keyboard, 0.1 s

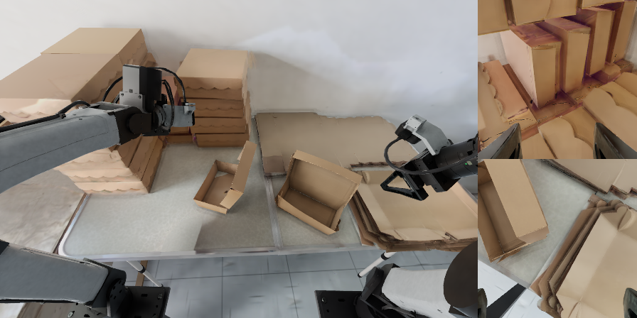R 341 361 289, -27 87 40, 84 1 54, 94. L -237 331 509, -22 47 85, -1 87 -49, 50. Camera 572, -2 72 70, 100 3 0

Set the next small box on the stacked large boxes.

R> x1 L> a2 w2
